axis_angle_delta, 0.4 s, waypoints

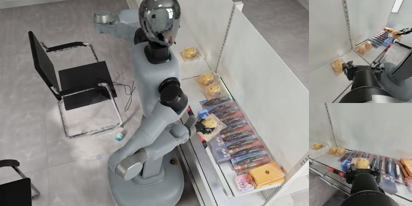R 269 -136 146, 82 32 -48, 37 -93 1, 71. L 260 503 212, 53 -52 -67, -70 -72 -1, 102. Camera -308 -945 1432, 19 62 -76, 96 -29 0

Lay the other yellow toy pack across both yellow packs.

right position: 11.1 12.3 1.4; rotation: -0.06 0.08 1.00 22.7; gripper: 6.3
left position: 0.0 0.0 0.0
